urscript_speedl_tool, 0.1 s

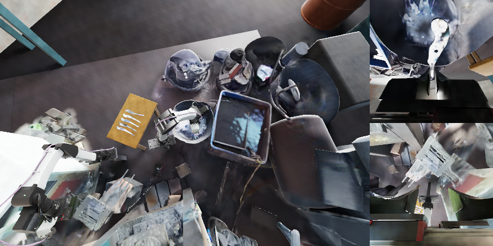R -599 889 -204, 11 88 -46, -97 0 -23, 87. L 67 1176 384, -2 100 7, -99 -1 -17, 11. Camera 1477, 1 96 27, 100 -1 0

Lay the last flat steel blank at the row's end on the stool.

speedl(in_tool([0.000, 0.000, 0.000, 0.00, 0.00, 0.00]), a=5) # right
rq_move(0) # right
speedl(in_tool([0.111, 0.062, -0.063, 0.00, 0.01, 0.20]), a=5) # left
rq_move(255) # left
